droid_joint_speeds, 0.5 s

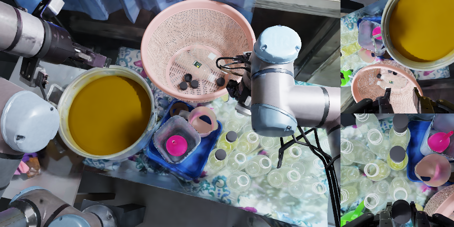R joints 95 -90 104 -104 -90 23, 468 -133 229, 0 0 -100, 31 95 0, 33. L joints 74 -108 100 -105 -102 0, 450 253 429, 31 -31 -90, 34 92 -20, 40. Camera 190 -30 928, 29 16 -95, 19 -98 -10

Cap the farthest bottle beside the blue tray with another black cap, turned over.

[0.01, 0.01, 0.10, -0.11, 0.00, 0.01, 1.00, 0.00, 0.00, 0.00, 0.00, 0.00, 0.00, 0.55]
